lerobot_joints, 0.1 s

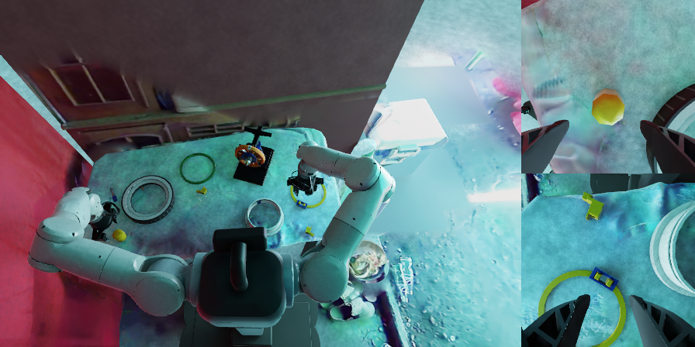R joints 25 -55 -61 -87 -15 -48 32, 416 -252 126, -13 0 -99, 0 100 0, 42. L joints -46 -25 97 -77 161 20 43, 304 545 96, 0 -1 -100, 99 -15 0, 72. Camera -169 -33 1320, 50 -3 -86, -5 -100 0
{"right_j1.pos": 25.4, "right_j2.pos": -54.8, "right_j3.pos": -60.8, "right_j4.pos": -86.6, "right_j5.pos": -15.0, "right_j6.pos": -47.7, "right_j7.pos": 31.8, "right_grip.pos": 51, "left_j1.pos": -46.3, "left_j2.pos": -25.2, "left_j3.pos": 97.3, "left_j4.pos": -77.4, "left_j5.pos": 161.1, "left_j6.pos": 20.2, "left_j7.pos": 42.5, "left_grip.pos": 87}

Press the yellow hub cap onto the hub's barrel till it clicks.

{"right_j1.pos": 24.6, "right_j2.pos": -50.4, "right_j3.pos": -58.7, "right_j4.pos": -89.1, "right_j5.pos": -30.8, "right_j6.pos": -50.2, "right_j7.pos": 24.7, "right_grip.pos": 50, "left_j1.pos": -46.3, "left_j2.pos": -25.2, "left_j3.pos": 97.3, "left_j4.pos": -77.4, "left_j5.pos": 161.1, "left_j6.pos": 20.2, "left_j7.pos": 42.5, "left_grip.pos": 88}
